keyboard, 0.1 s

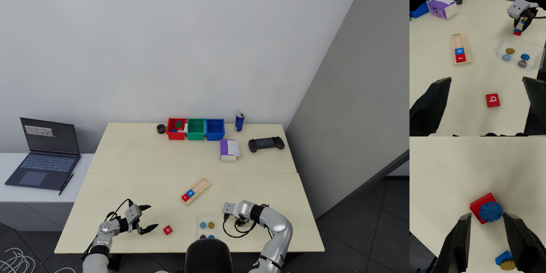R 168 999 336, 0 100 2, 37 -1 93, 36. L -219 865 312, 79 42 45, 51 -2 -86, 83. Camera 1029, 0 76 65, 100 0 0

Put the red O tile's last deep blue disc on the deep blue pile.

R> d1 f2 x1
